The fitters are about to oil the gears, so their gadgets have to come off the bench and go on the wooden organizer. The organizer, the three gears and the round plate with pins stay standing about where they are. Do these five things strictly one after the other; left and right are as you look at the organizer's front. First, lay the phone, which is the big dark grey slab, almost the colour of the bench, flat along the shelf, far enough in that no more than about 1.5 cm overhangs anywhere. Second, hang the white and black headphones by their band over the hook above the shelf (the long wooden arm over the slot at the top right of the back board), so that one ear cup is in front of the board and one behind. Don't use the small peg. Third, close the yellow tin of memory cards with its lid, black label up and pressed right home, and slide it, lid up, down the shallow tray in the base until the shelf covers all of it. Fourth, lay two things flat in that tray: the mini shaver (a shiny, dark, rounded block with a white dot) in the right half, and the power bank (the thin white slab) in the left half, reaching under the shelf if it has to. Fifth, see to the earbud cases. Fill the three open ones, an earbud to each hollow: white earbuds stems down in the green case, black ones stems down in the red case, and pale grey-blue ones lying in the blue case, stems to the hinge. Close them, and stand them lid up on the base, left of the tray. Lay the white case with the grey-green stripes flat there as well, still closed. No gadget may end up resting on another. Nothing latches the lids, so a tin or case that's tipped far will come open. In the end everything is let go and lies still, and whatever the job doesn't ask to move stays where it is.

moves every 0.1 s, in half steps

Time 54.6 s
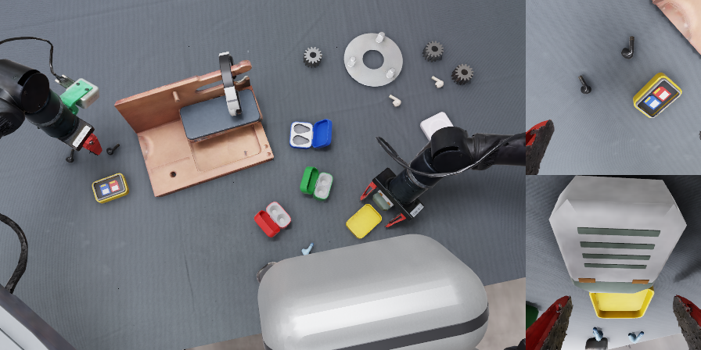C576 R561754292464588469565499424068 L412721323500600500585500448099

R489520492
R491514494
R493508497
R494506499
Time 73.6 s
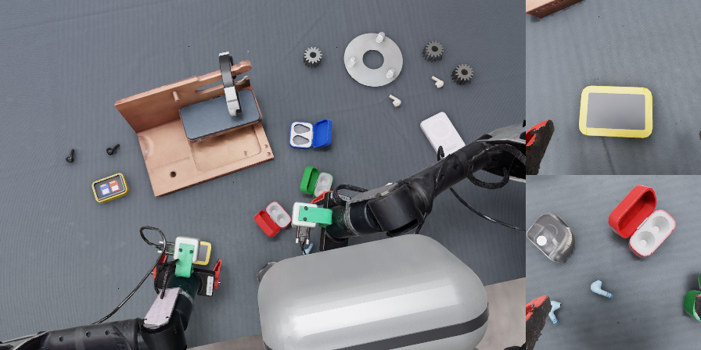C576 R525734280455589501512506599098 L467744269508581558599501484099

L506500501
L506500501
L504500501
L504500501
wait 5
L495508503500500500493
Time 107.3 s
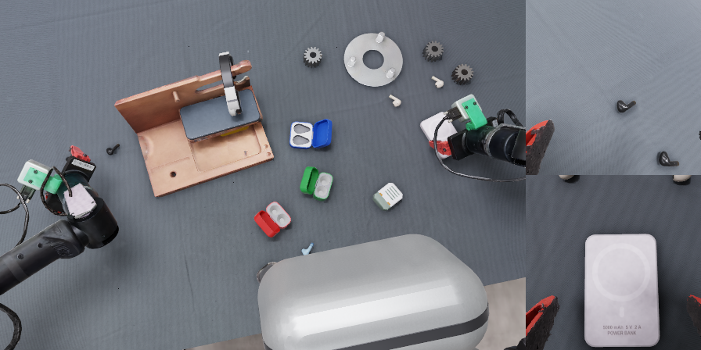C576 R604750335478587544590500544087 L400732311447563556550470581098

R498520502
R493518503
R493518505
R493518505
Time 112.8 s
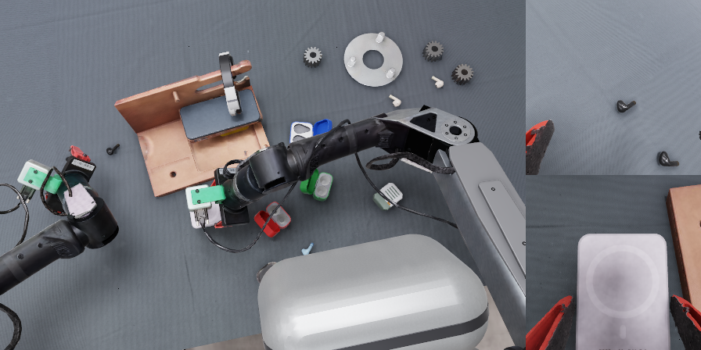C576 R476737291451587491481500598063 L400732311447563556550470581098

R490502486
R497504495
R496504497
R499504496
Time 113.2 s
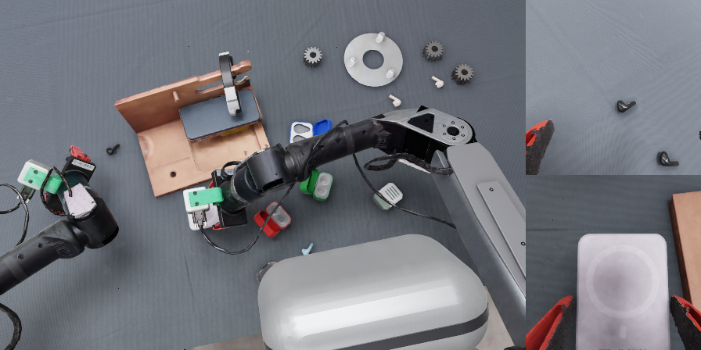C576 R476737291451587491480499598063 L400732311447563556550470581098

R499504496
R499502496
hold
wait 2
R510526502
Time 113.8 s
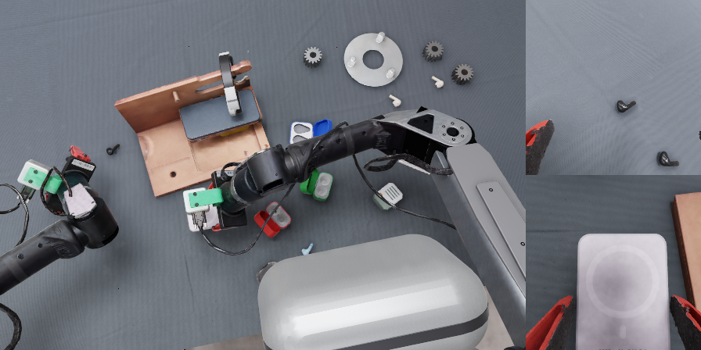C576 R475738290451586490480500598063 L400732311447563556550470581098

R529574499
R539592497
R531564496499504496490
R513524496
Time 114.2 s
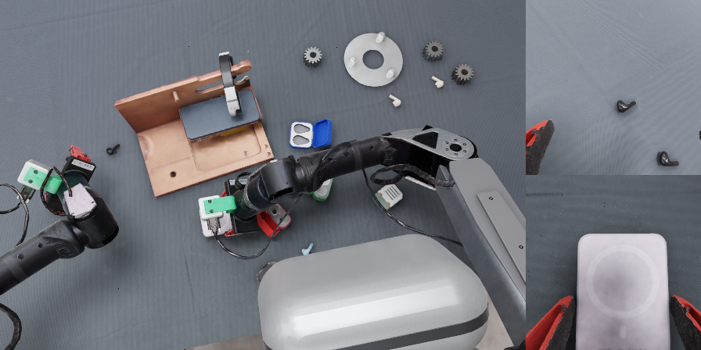C576 R481751289451587489481501598063 L400732311447563556550470581098

hold
hold
hold
R500506502
R500512500
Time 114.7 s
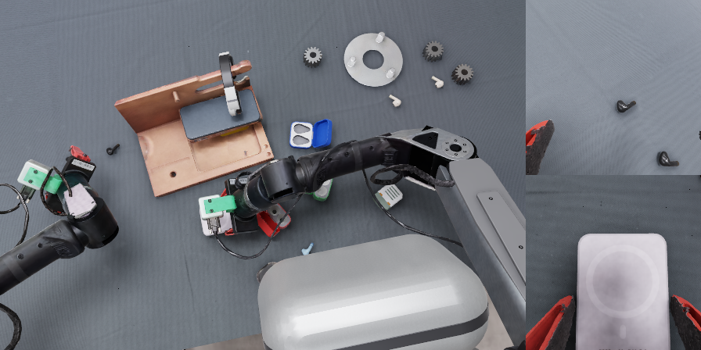C576 R481751290451587491481500598063 L400732311447563556550470581098

R498516498
R497516495500500502490
R497516495
R497516495
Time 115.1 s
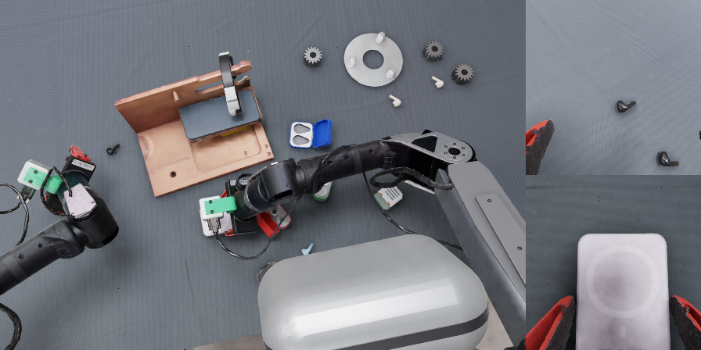C576 R481754290451587491481500598063 L400732311447563556550470581098

R498516498
R498512498
R498506498
R496502497
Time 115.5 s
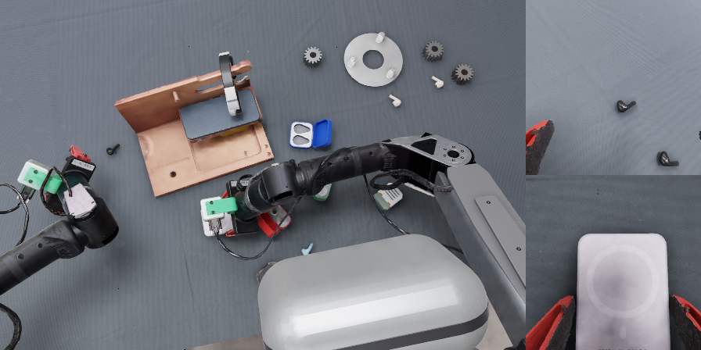C576 R481756290451587491482500598063 L400732311447563556550470581098

hold
hold
R496502497500498500514
R498502500500498500514
R498500498500500500511
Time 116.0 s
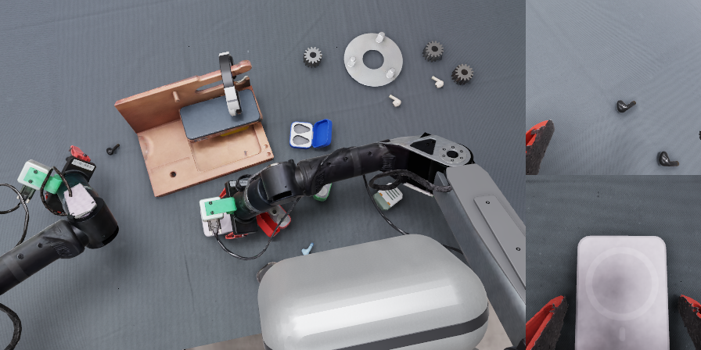C576 R480755290450586491481499598075 L400732311447563556550470581098

hold
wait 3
R507486503
R513470505
R527450507500500500523
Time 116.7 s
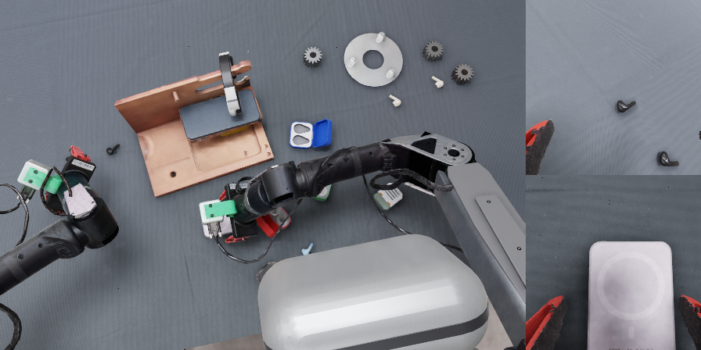C576 R481752287450586489480501598081 L400732311447563556550470581098

R537438517502502498523
R551430520502502498512
R558424517
R543452518
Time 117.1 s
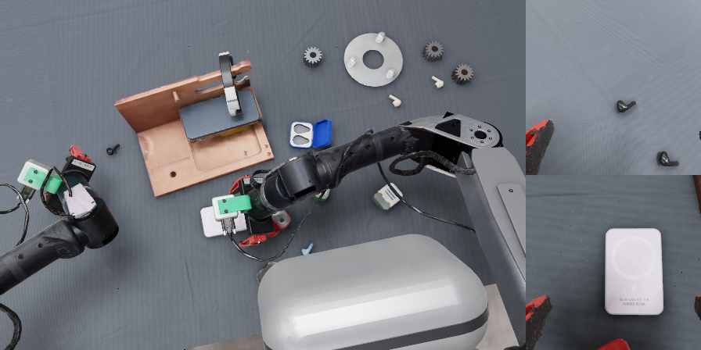C576 R489740288450586489480501598098 L400732311447563556550470581098

R521482520
R508496512
R505500505
R505500505
R505500505
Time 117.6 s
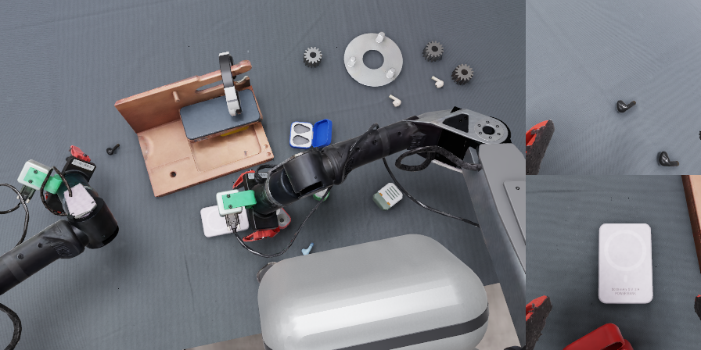C576 R490738289450586490481500598098 L400732311447563556550470581098

R505500505
hold
hold
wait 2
R512500502
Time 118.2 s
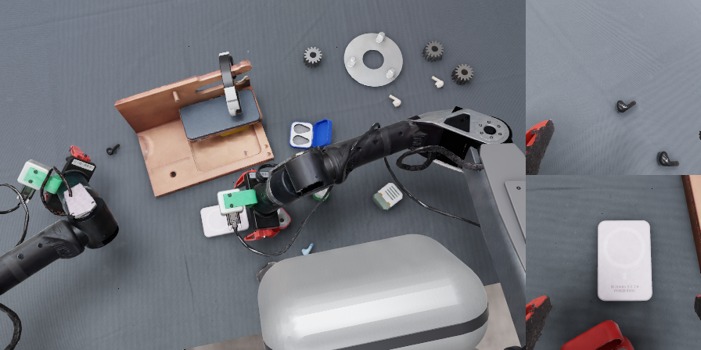C576 R491738290450586490481500598098 L400732311447563556550470581098

R546498507
R590498511
R630496515
R652492513
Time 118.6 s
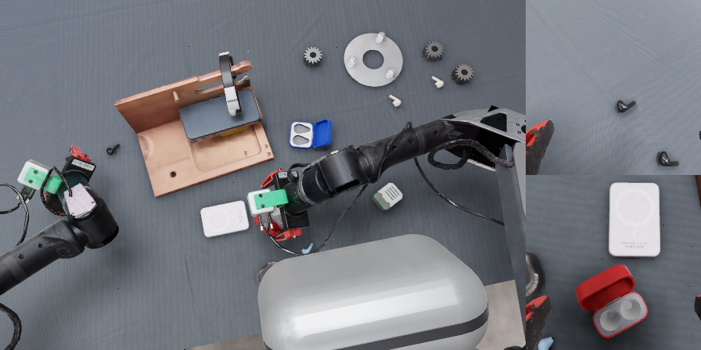C576 R508737289450586489479500598098 L400732311447563556550470581098

R656488503
R644484495
R616484490
R575490492
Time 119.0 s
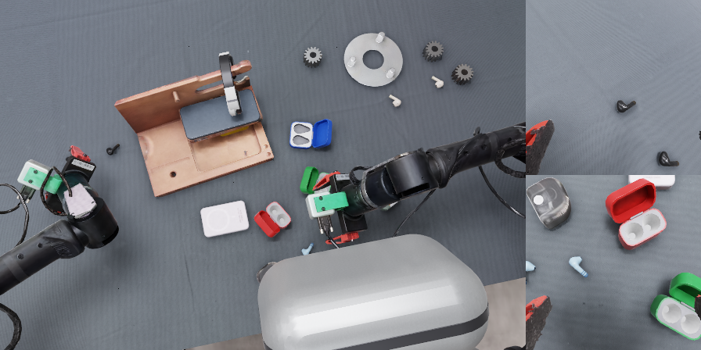C576 R530734287451586490480500598098 L400732311447563556550470581098

R535496499
R510500502
hold
R496500497
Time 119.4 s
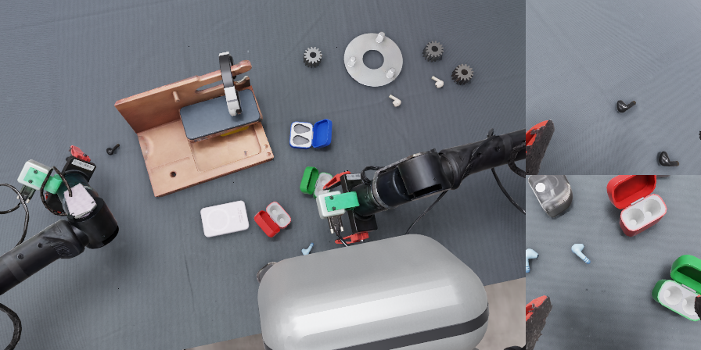C576 R535733287451587491482500598098 L400732311447563556550470581098

R496500497
R496500497
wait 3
L506490499500500500488
L513482496500500500488
L521472498500500498494
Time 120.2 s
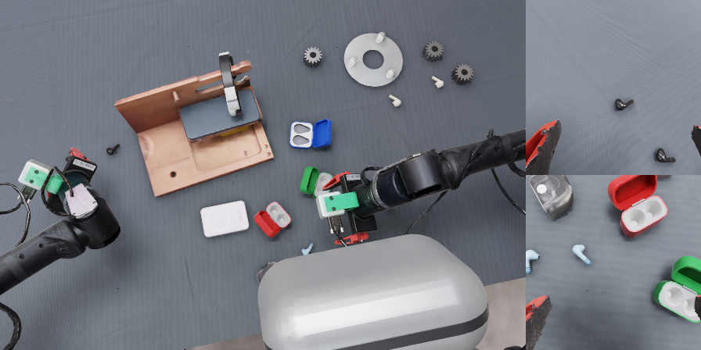C576 R535733287451586491481500598098 L402730311447563556550470581087

L525468497
L516478499490514512500
L508492502479528524500
L502500500467542536500
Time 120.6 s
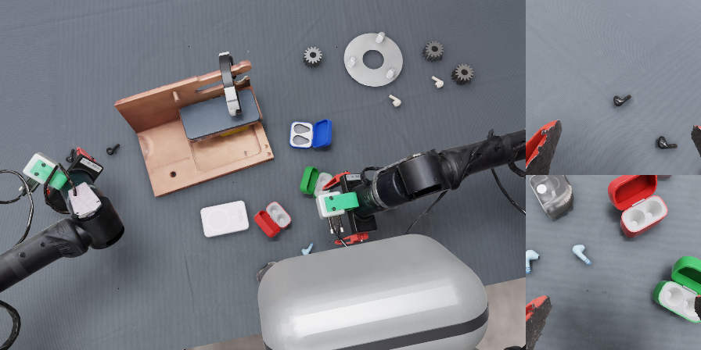C576 R535733287451586491481500598098 L404727311447563556564487575087

L502500500456554547500
L502500500454556550500
L504500501454556548500
L504500501456556549500
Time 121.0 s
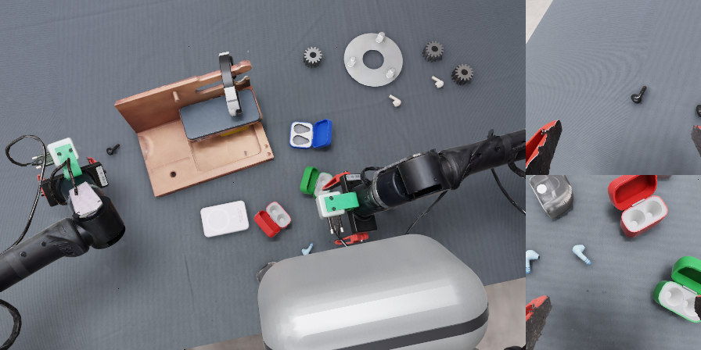C576 R535733287451586491481500598098 L404726311447563556585537538087

L500500500456554549500
L500500500464544540500
L502502498472534529500
L502502498485516515500
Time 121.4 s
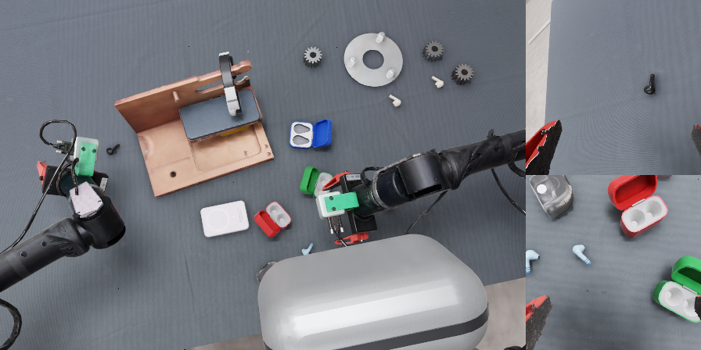C576 R535733287451586491481500598098 L404726311447563557577563501087

hold
hold
hold
hold
L509506498496504499500
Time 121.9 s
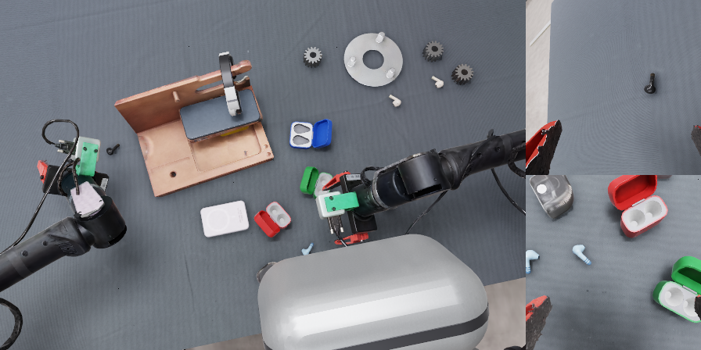C576 R535733287451586491481500598098 L405726311447563556577564500087

L535522499484514497500
L572540497469526494500
L611550497459540490500
L640554490452552487500
